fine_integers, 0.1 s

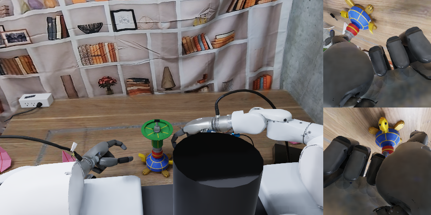R 463 -76 112, -21 36 -91, -85 -53 -1, 64, tips -40 -136 230, -36 -209 230, -7 -148 128, 12 -151 122, 32 -151 116. L 453 130 128, 17 -79 -59, 91 35 -22, 59, tips -49 135 234, -49 205 233, -12 147 136, 10 150 133, 29 151 125. Camera -204 71 813, 80 -8 -59, -10 -99 0
46308,-7604,11163,-25156,13920,5395,6378,-3967,-13640,22978,-3627,-20919,22993,-655,-14786,12756,1240,-15091,12175,3167,-15077,11581,45282,12990,12793,12196,20117,-8746,5906,-4870,13497,23372,-4884,20458,23322,-1240,14688,13604,1014,14953,13264,2870,15144,12512

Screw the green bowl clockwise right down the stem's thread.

48030,-8377,12237,-23771,14570,7018,6608,-3959,-13657,22978,-3619,-20896,22994,-655,-14786,12756,1240,-15091,12174,3167,-15077,11581,45052,10285,10991,11221,19671,-7523,6196,-4869,13498,23372,-4874,20436,23322,-1240,14688,13604,1016,14949,13269,2870,15144,12512
